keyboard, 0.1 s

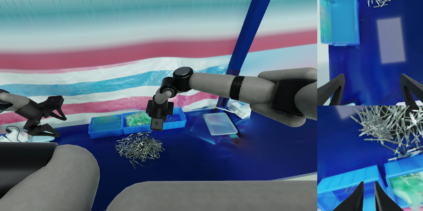R 5 524 419, -1 100 0, -99 0 13, 14. L -365 468 352, 46 88 5, 12 0 -99, 73. Base. Camera 618, 0 71 70, 100 0 0

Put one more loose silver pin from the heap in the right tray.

R> a5 s9 q4
